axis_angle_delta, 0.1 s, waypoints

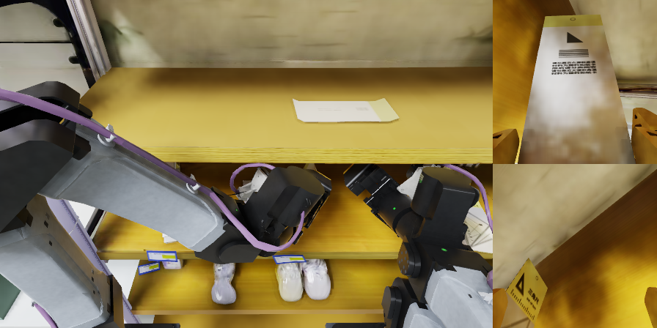R 257 -241 115, 95 8 -30, -15 -75 -64, 92. L 219 -108 113, 75 -51 -42, 23 -39 89, 73. Camera -155 6 526, 76 1 -65, 0 -100 -1

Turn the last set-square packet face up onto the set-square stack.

right position: -1.0 5.0 -1.0; rotation: 0.93 0.24 -0.28 24.4; gripper: 9.3
left position: -2.0 2.0 1.0; rotation: -0.90 0.28 -0.34 26.1; gripper: 6.6
